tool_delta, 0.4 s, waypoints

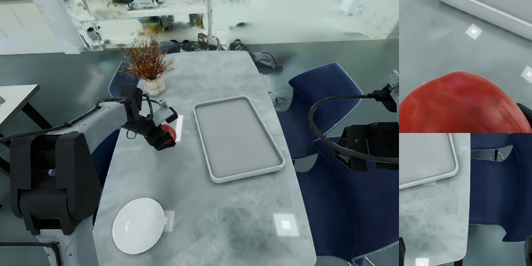R 285 297 192, 1 88 48, 100 1 -3, 98. L -147 531 435, 45 84 30, 59 -3 -81, 81. Camera 616, -4 77 64, 100 5 0

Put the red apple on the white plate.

R500500500 L504503487501503502494
